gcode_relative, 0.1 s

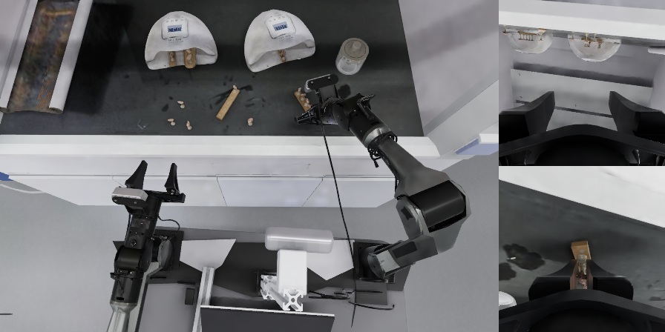R 389 -124 39, 44 17 -88, -34 94 1, 9. L 189 280 99, 99 -9 -8, 8 99 -10, 72. Camera -44 40 852, 31 2 -95, 5 -100 0

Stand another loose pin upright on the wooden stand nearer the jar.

T1 G91 G1 X-0.5 Y-0.2 Z-1.5 A0.0 B0.0 C0.0 S3.4
T2 G91 G1 X11.1 Y0.8 Z6.2 A1.6 B5.4 C0.2 S31.0
